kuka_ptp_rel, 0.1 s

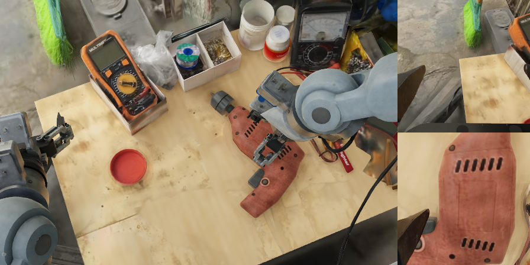R joints 22 36 -94 113 112 -32 35, 379 -191 52, 18 10 -98, 50 -87 0, 101. L joints 52 -37 1 -119 -72 35 -41, 540 220 202, 80 -10 -59, -14 -99 -3, 101. Camera 124 73 1014, 32 -14 -94, -39 -92 0

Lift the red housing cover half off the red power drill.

R: PTP_REL {A1 1.88, A2 1.09, A3 -2.88, A4 -0.20, A5 0.67, A6 1.81, A7 -0.88}
